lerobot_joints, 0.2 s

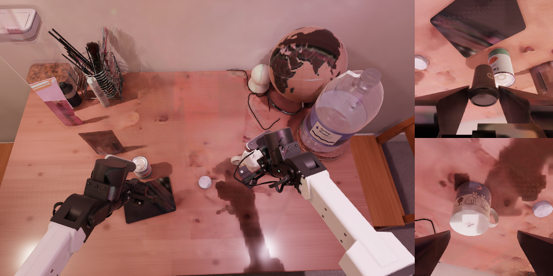R joints 18 104 85 -45 -4 -13, 414 -153 130, 36 20 -91, -52 85 -2, 87. L joints -19 84 67 -43 -1 0, 351 193 160, 46 -13 -88, 29 96 1, 35. Camera 150 6 865, 43 -2 -90, -2 -100 1
{"right_j1.pos": 17.7, "right_j2.pos": 104.0, "right_j3.pos": 85.0, "right_j4.pos": -44.8, "right_j5.pos": -3.7, "right_j6.pos": -12.7, "right_grip.pos": 99, "left_j1.pos": -18.5, "left_j2.pos": 83.6, "left_j3.pos": 67.3, "left_j4.pos": -42.5, "left_j5.pos": -1.3, "left_j6.pos": -0.5, "left_grip.pos": 40}

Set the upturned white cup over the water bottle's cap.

{"right_j1.pos": 15.6, "right_j2.pos": 105.9, "right_j3.pos": 88.2, "right_j4.pos": -49.2, "right_j5.pos": -5.4, "right_j6.pos": -15.3, "right_grip.pos": 100, "left_j1.pos": -18.5, "left_j2.pos": 83.6, "left_j3.pos": 67.3, "left_j4.pos": -42.5, "left_j5.pos": -1.3, "left_j6.pos": -0.5, "left_grip.pos": 0}
